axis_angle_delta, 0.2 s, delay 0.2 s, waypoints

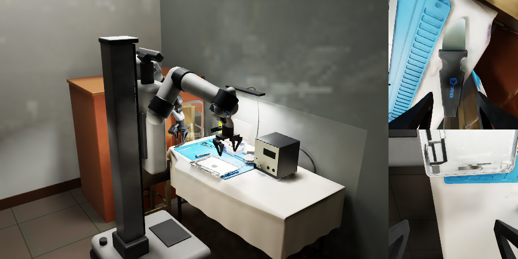R 309 -182 145, 1 -1 -100, 100 0 1, 89. L 367 324 30, 0 1 -100, -43 90 1, 45. Camera -731 -1366 832, 54 77 -34, 81 -58 0

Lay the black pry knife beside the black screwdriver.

right gripper: 8.9
left position: 0.0 0.0 -0.4; rotation: -0.82 -0.13 -0.56 0.2; gripper: 4.6
